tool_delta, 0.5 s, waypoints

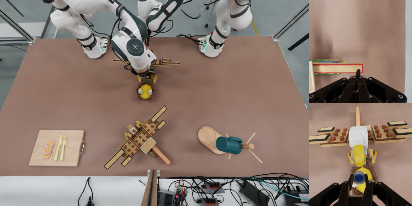R -84 726 459, -1 97 25, 100 3 -8, 35. L -71 833 834, 0 100 0, 6 0 100, 0. Camera 939, -2 94 34, 100 2 0

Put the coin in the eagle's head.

R501510499497500497465 L500500500500500500501
